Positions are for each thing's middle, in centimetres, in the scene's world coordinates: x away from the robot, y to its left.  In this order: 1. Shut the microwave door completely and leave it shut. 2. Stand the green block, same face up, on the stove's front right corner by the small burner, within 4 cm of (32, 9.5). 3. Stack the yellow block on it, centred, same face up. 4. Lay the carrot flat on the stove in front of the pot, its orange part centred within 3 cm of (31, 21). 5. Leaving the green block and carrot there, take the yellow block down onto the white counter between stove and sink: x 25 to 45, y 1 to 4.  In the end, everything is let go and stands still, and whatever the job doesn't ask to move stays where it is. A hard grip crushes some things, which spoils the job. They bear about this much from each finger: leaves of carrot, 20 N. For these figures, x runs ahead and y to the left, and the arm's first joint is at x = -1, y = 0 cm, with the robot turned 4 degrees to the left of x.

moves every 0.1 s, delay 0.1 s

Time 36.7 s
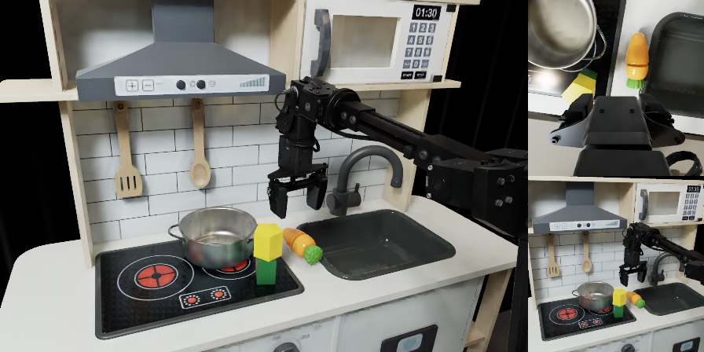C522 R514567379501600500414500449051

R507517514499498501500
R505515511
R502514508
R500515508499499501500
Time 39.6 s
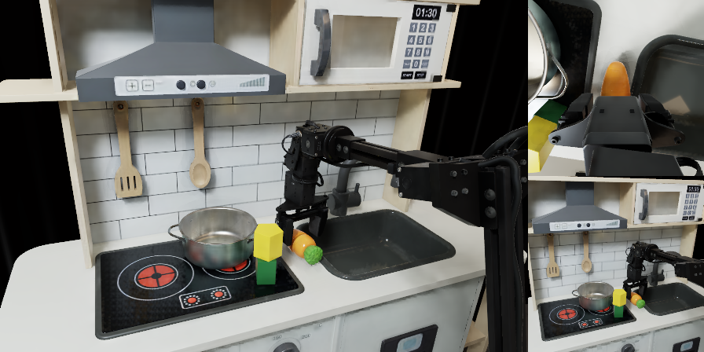C522 R516586389499600500416500446051

R499513497
R499507498500499498494
R499503498500499498494
R500502499500499499488
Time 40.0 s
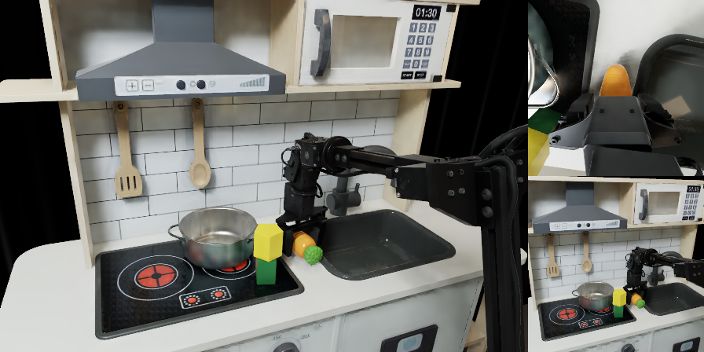C522 R516589388500600500416500446047

R500501499500500499488
R500501499500499499488
R499501499500499499488
R500494499500500499494
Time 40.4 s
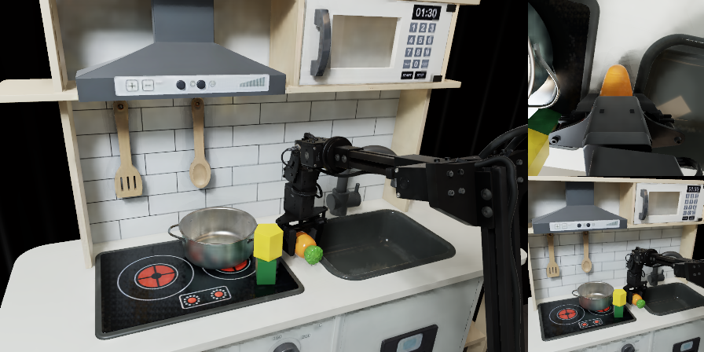C522 R516589388500600500416500446037

R500486499500500500494
R499481500501500500494
R499477501502500500504
R499486500
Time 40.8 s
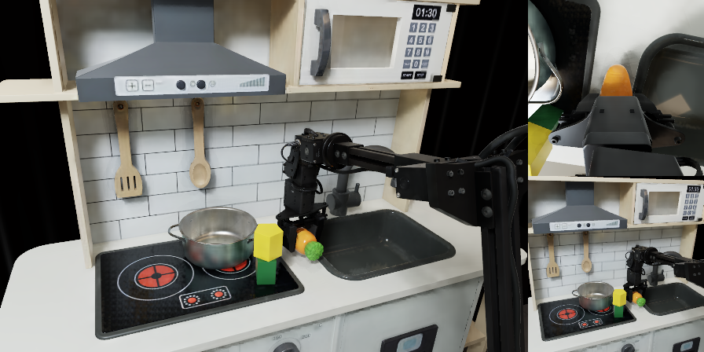C522 R516586388500600499416499446037

R500493500
R500496499
R500496500
R500496500
R500496500
R500497500
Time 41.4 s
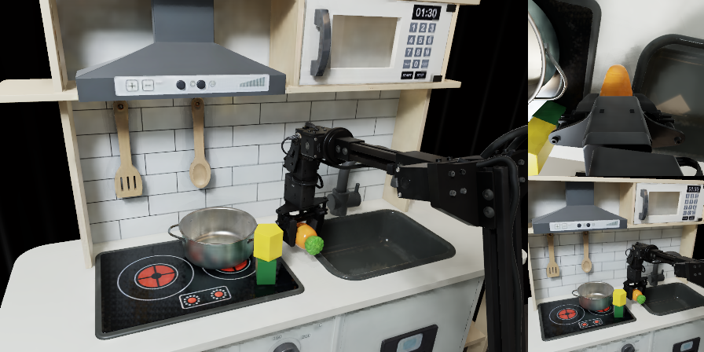C522 R516585388500600499416499446037

R500498500
hold
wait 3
R499486497500503500500
R498473494500505500500
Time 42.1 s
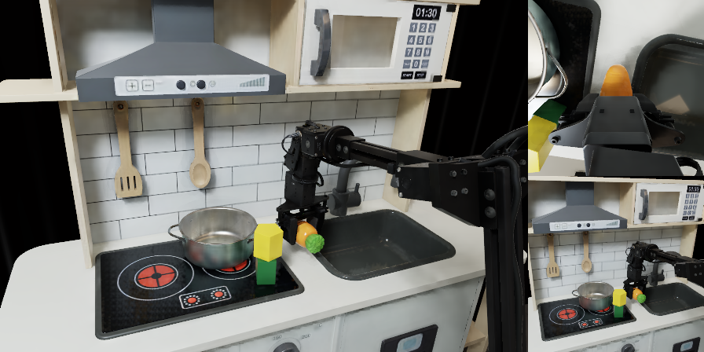C522 R516583388501600499415500447037

R494464481501509501500
R490461468501513501500
R487470464501511501500
R485480466500509500500
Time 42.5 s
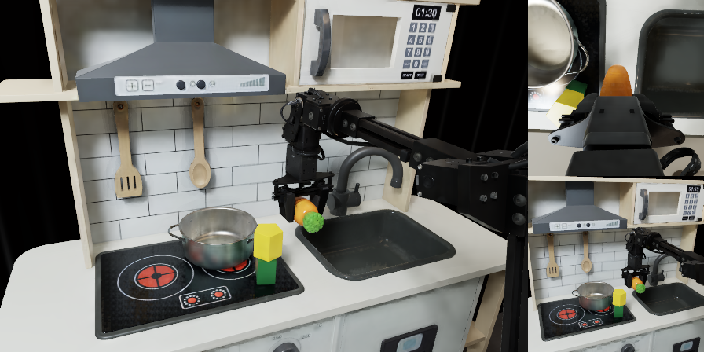C522 R513569380500600501408500460037

R485487467499509500500
R490492480500504500500
R485499481500504500500
R477505477499509500500
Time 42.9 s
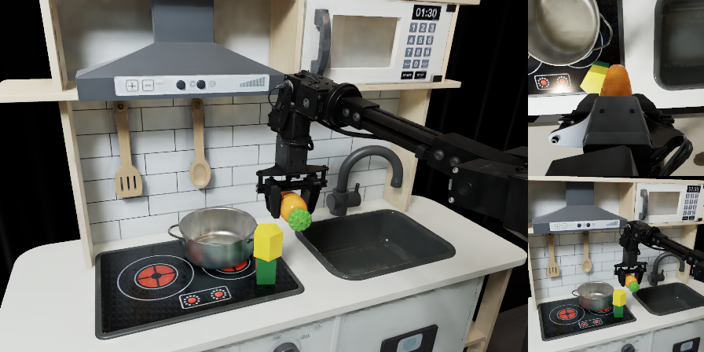C522 R508564369500600501403500474037

R471506474499509500500
R480505482499505500500
R479509486499505500500
R474515487499510500500
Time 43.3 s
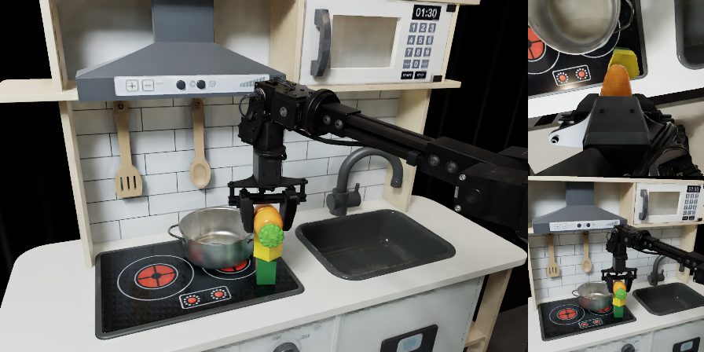C522 R500565362501600499401501484037

R469518485499509500500
R468520485499509500500
R467522487499509500500
R474519490498507500500
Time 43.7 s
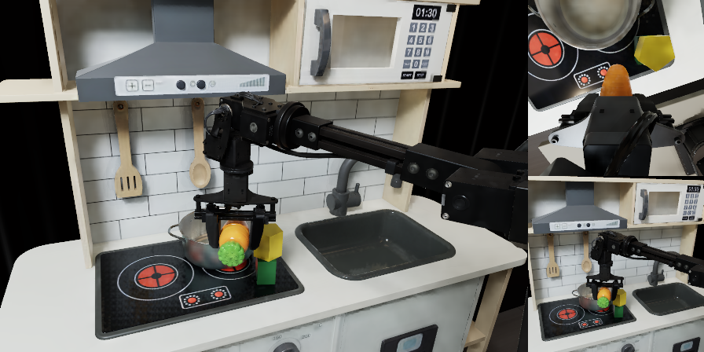C522 R488571356500600500400500502037

R475522494498508499500
R474522497499510500500
R481518497499505500500
R487517501499504500500
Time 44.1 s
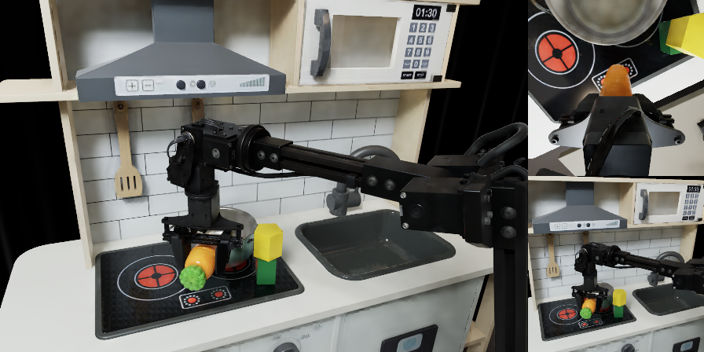C522 R480577355501600500401501513037

R488517506499506501500
R490517506499506500500
R493516504499505500500
R495514503499505500500
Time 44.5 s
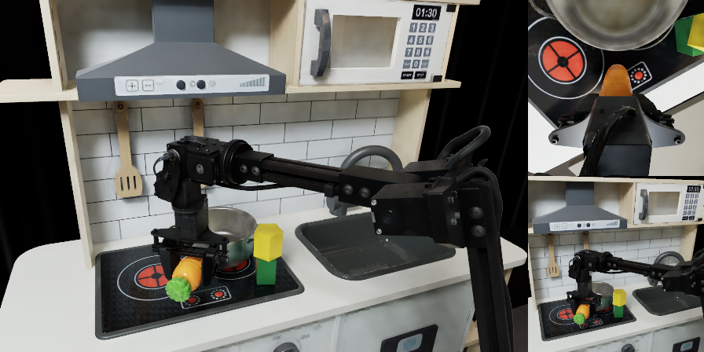C522 R477582357501600500402501519037

R496512503499504500500
R497512503499503500500
R497508502
R499508501
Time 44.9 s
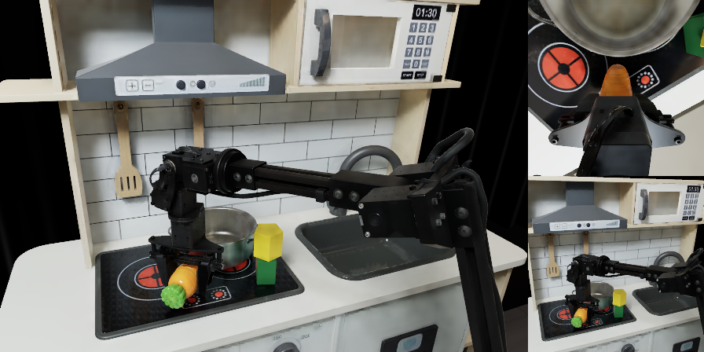C522 R475585358501600500403501523037

R499509500
R499510500
R500509500499502500515
R500507500499502500515
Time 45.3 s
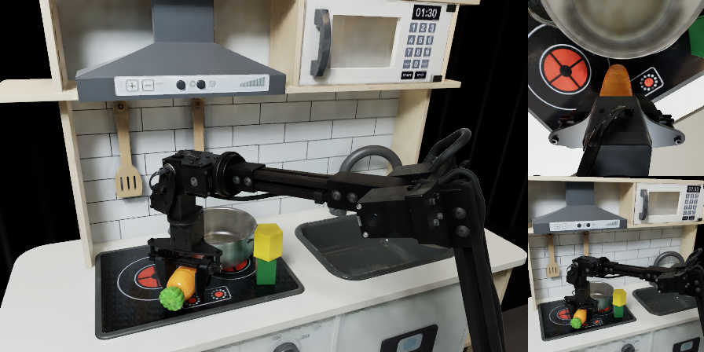C522 R475587358500600500403500524041

R499505500499501501509
R500505500
R500505500
R500505500
